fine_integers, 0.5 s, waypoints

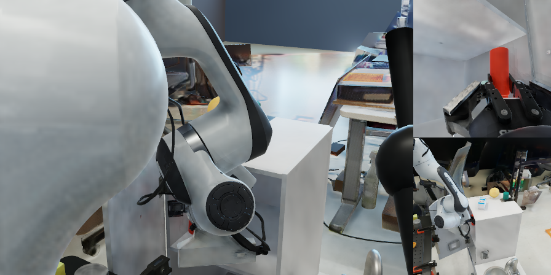R 608 272 -133, 62 61 -49, -70 71 1, 33. Camera -92 -243 341, 77 54 -35, 58 -82 0
60847,27192,-13255,-7918,19643,4823,3307

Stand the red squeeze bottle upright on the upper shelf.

62122,28018,-15976,-7776,19688,4556,0
